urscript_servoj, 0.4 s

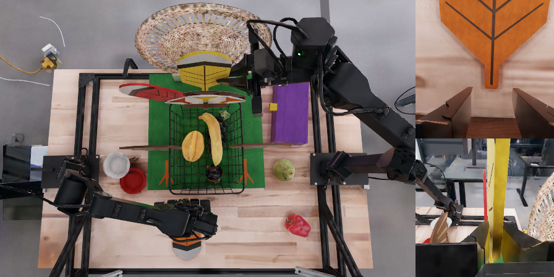R joints -39 90 95 -24 -38 -14, 201 -39 414, -1 97 -26, 100 2 4, 6. L joints -18 122 94 -62 0 70, -123 74 57, 0 1 -100, -4 100 1, 32. Camera -2 -3 920, 13 -1 -99, 0 -100 1
servoj([-0.6785, 1.5669, 1.6660, -0.4232, -0.6571, -0.2454]) # right
rq_move(237) # right
servoj([-0.3077, 2.1236, 1.6476, -1.0890, 0.0006, 1.2213]) # left
rq_move(154) # left

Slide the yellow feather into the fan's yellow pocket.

servoj([-0.6720, 1.5387, 1.5869, -0.3628, -0.6513, -0.2439]) # right
rq_move(255) # right
rq_move(152) # left
